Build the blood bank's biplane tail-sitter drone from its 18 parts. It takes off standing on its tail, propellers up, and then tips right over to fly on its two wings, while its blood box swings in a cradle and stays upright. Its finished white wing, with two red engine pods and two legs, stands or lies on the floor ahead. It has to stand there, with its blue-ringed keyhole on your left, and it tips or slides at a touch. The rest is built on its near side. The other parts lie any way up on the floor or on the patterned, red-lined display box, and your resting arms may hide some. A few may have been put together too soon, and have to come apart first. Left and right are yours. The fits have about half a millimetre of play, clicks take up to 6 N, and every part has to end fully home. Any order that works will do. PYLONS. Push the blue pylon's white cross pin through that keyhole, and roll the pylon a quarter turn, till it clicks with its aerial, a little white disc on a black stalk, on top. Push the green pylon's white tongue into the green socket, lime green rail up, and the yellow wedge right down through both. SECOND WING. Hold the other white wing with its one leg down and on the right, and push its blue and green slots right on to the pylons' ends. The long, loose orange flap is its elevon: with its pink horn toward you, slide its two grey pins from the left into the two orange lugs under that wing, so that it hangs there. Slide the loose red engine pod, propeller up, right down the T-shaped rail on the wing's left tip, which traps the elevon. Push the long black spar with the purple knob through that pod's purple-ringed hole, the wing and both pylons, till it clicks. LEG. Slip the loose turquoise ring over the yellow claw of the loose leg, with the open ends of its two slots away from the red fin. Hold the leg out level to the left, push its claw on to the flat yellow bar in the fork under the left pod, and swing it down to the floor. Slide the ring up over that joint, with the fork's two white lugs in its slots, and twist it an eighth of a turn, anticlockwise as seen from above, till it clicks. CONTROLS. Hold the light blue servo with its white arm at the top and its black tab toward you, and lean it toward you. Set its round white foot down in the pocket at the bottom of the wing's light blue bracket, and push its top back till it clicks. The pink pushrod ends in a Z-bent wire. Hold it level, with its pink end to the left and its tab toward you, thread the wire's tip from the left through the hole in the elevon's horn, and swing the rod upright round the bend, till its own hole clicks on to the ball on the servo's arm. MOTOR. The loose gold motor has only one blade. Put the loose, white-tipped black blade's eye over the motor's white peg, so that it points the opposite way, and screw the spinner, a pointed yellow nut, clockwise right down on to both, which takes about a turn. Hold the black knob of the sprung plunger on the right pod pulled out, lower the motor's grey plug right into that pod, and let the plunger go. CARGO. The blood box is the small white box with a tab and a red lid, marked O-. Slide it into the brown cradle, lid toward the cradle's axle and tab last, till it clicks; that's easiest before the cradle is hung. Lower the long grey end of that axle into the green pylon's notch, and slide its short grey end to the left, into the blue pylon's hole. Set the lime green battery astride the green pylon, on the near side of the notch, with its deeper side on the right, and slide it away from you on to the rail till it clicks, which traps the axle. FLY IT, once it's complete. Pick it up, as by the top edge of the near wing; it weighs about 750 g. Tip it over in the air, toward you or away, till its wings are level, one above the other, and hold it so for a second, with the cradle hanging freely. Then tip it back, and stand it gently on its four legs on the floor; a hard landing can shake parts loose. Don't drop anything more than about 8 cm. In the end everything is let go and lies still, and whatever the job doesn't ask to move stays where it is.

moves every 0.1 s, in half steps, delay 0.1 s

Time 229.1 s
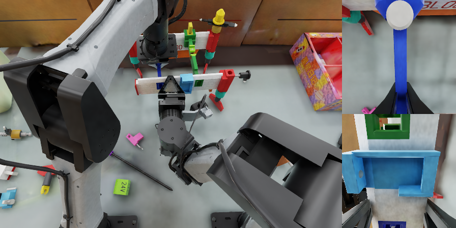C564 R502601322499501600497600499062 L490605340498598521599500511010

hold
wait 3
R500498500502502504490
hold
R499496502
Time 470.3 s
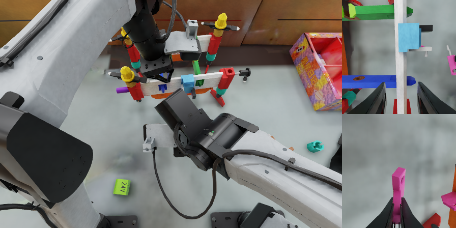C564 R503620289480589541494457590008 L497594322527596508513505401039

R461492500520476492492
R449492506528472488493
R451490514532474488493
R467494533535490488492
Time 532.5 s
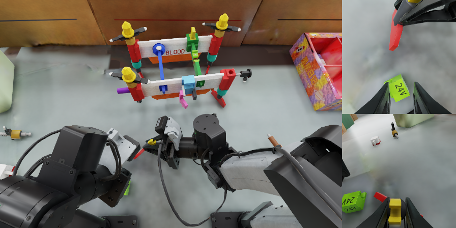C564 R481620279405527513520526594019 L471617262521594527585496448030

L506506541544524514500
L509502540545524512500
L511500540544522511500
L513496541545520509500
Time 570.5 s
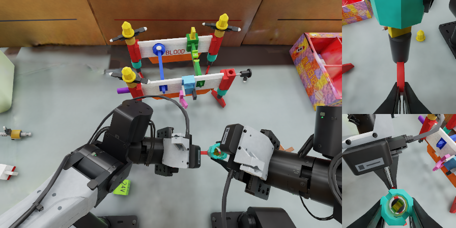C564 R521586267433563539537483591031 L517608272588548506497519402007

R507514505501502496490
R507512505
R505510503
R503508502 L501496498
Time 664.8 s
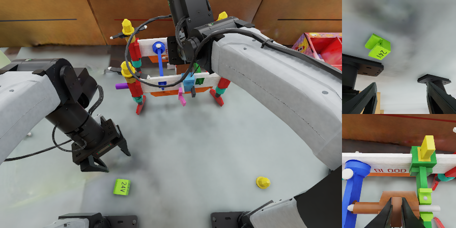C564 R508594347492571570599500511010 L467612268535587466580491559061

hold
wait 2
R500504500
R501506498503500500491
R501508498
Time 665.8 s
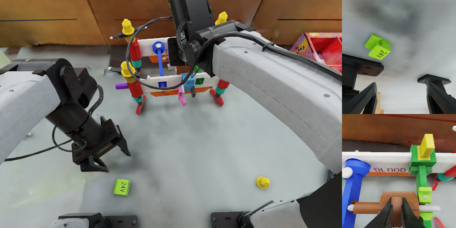C564 R508594346492570571599500511010 L467612268535587466580491559061

hold
R500502500
R499504502500500503491
R499508502500502500491
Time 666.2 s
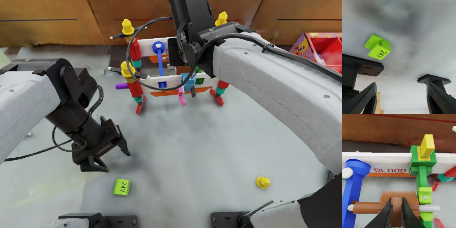C564 R508594346492569572599500511010 L467612268535587466580491559061

R500512500
R500514500
R498518499500502497491
R498518499
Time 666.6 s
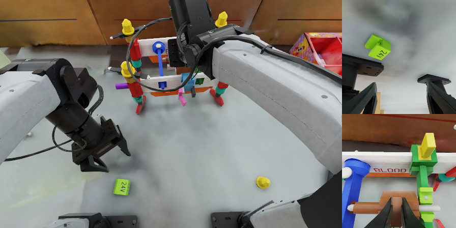C564 R508595346492569572599501511010 L467612268535587466580491559061

R499518502501500498491
R502518501
R502518501498500499491
R500512500
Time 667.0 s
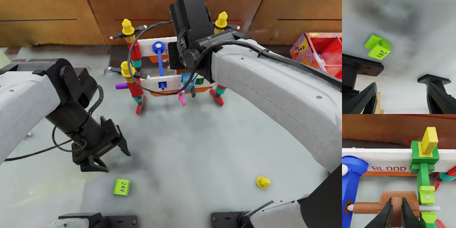C564 R508597346492569572599500511010 L467612268535587466580491559061

R500510500
R498510499
R498510499
R497510500
R497510500
R497510500
R498510499
R500510500
R500510500
R500508500
R498508499
R500508500
R502506501498500503491
R502504501497500505491
R500504500493504503491
R503508500490506500491
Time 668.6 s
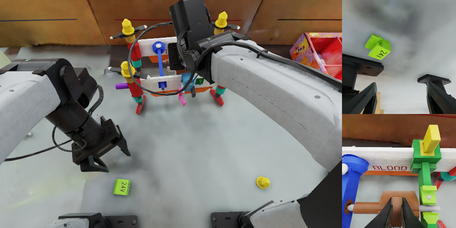C564 R508597346491569572599501512010 L467612268535587466580491559061

R503508500492504497491
R501504496497502498491
R501504496
R503504495
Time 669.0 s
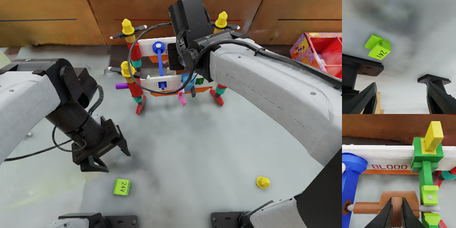C564 R508598346492570571599500511010 L467612268535587466580491559061

R505504496
R507504497
R507504497
R505504496
R505504496
R505504496
R505504496
R504504498
R502504497
R502504497
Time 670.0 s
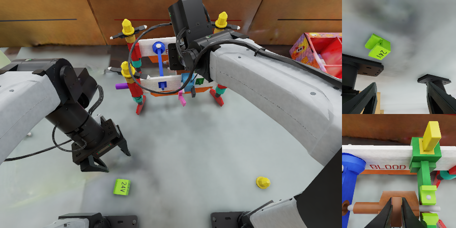C564 R508598346493570571599500510010 L467612268535587466580491559061

R500504497
R501504498
R500504497
R502504497
R500504497
R501504498
R501504498
R498500499500500500491
R494496498503498500491
R494496498
R494498498
R491498499
R491498499
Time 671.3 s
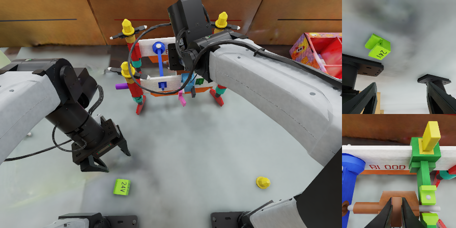C564 R508598346493570571600499510010 L467612268535587466580491559061

R490496500
R490496500
R487496501499498502491
R484496501
R483498500
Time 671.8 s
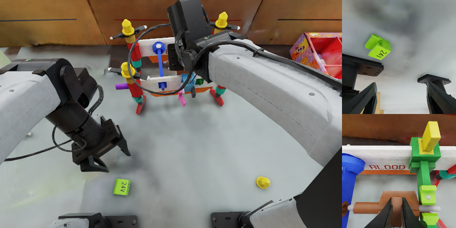C564 R508598346494570571600499509010 L467612268535587466580491559061

R480498498498498503491
R477498498499498504491
R474496499502496504491
R474496499502494504491
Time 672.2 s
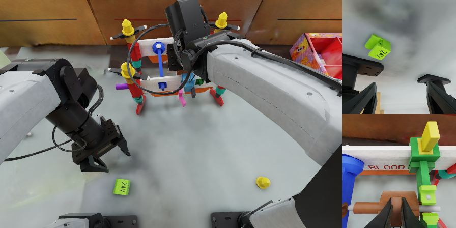C564 R508599346496570571600498508010 L467612268535587466580491559061

R476496500501494506491
R477496498501494506491
R477496498501494506491
R478496500501494506491
R478496500501494506491
R480496501501494506491
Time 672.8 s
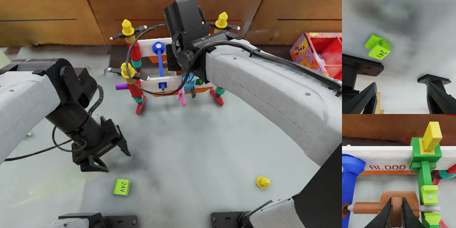C564 R507599346496570572600498508010 L467612268535587466580491559061

R484496501501496506491
R487496501
R487496501
R487496501
R487498501
R490498500
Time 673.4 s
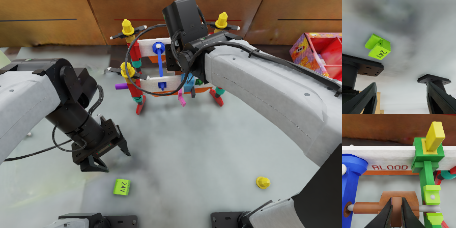C564 R507598346495569572600499508010 L467612268535587466580491559061

R490498500
R492498501
R492498501
R492498501
R494498501
hold
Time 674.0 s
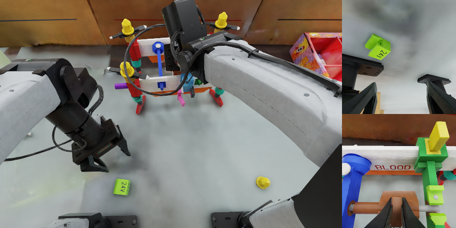C564 R505598346493569572600501510010 L467612268535587466580491559061

R505498503
R506498502
R506500502
R506498502
R506498502
R505498503
R506500502
R505498503
R506500502501502498529
R503498502501500498529
R508498503501502498521
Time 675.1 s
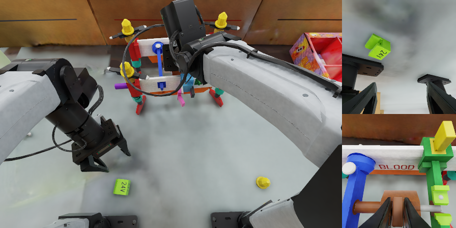C564 R504598346490570571599502511027 L467612268535587466580491559061

R512498504502504494500
R514498505502506494500
R514498505502506494500
R512496504503504495500
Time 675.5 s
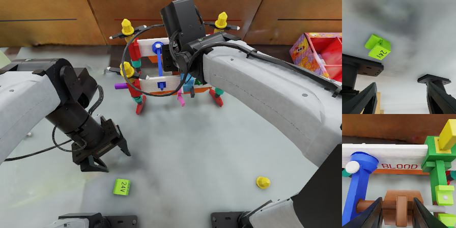C564 R503599346489570571599503512037 L467612268535587466580491559061

R510496502
R506496502
R503496500
hold
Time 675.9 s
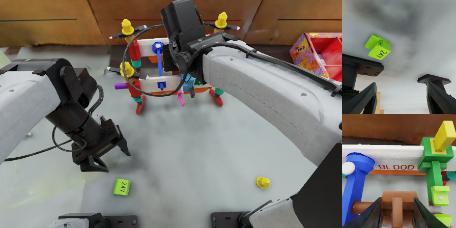C564 R504599346492569571599500511037 L467612268535587466580491559061

hold
hold
R499490487 L502504494500510503500
R499482477 L504508491502520504500
R502462455 L508516486502534504500
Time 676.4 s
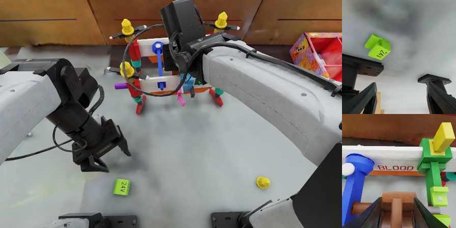C564 R504598346492569572599500511037 L467612267534587465581491558061

R506444436 L504520483504544505500
R506452443 L500520486502534504500
R513458443493496495520 L497522483501536506500
R521474442486492488520 L495522482501540506500
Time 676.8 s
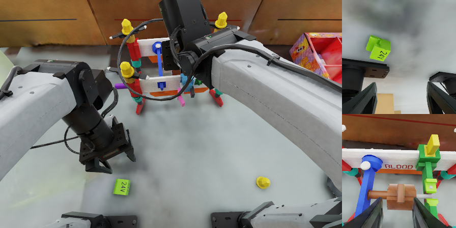C564 R504589340491567574599500512042 L470613266526588461590492542061

R531488446478482480510 L498526479501548506500
R535486456478472475500 L498526479503552507500
R534486465477462474500 L497526481503552507500
R537492465475458473500 L495524482503554507500
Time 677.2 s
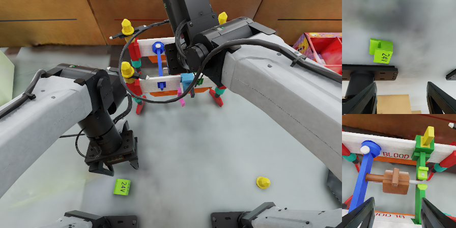C564 R508588334492573568598492520057 L471616263515589457598493520061

R534494458472454473500 L493524483500554507500
R528496453472450473500 L491524484500554507500
R527496448472446478500 L491524484500554507500
R526498445470444479500 L490522486500554507500
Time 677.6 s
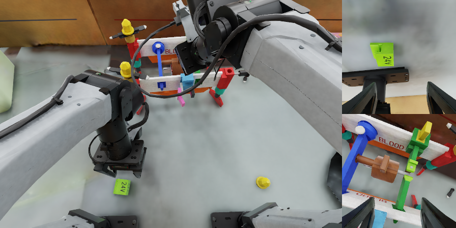C564 R514586331491580559590482539057 L472619260501590456600495493061

R527498441471444482500 L490522486500554507500
R522494437470442484500 L489522488500552507500
R520494433469440488500 L489520488500552507500
R519490431470440491500 L488520489500554507500
